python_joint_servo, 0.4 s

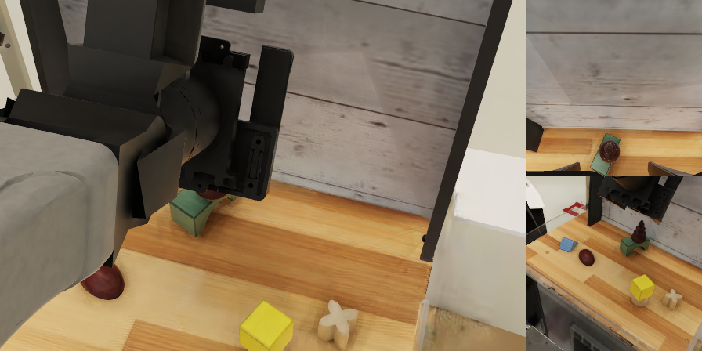R joints 2 89 59 -9 0 0, 418 12 119, 78 2 -63, 2 -100 0, 74. Camera 54 -142 607, 58 17 -80, 28 -96 0
arm.servo_j([0.028, 1.549, 1.030, -0.162, 0.002, 0.007])
arm.gripper.move(0.074)

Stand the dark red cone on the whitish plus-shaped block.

arm.servo_j([0.043, 1.612, 0.998, -0.135, 0.005, 0.008])
